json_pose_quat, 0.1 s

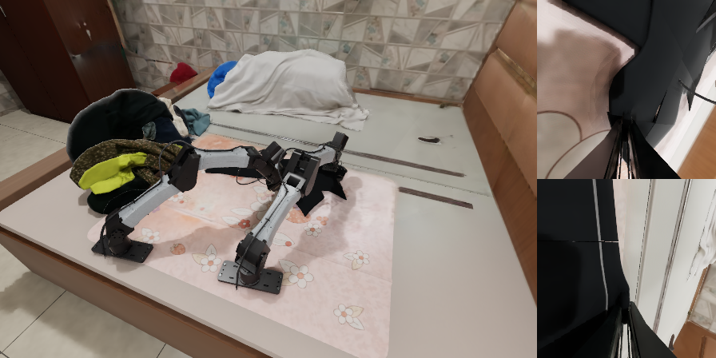R 648 -444 22, 73 -1 -69, 69 -2 73, 9. L 406 -280 28, 24 -57 -79, 32 -72 62, 9. Camera -389 -376 757, 74 17 -65, 23 -97 0
{"right": {"position": [0.648, -0.444, 0.022], "rotation": [0.279, 0.658, 0.642, 0.280], "gripper": 0.009}, "left": {"position": [0.406, -0.280, 0.028], "rotation": [0.320, 0.925, 0.195, 0.062], "gripper": 0.009}}

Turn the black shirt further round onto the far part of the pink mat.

{"right": {"position": [0.649, -0.445, 0.024], "rotation": [0.279, 0.659, 0.641, 0.279], "gripper": 0.024}, "left": {"position": [0.408, -0.282, 0.031], "rotation": [0.320, 0.925, 0.196, 0.063], "gripper": 0.024}}
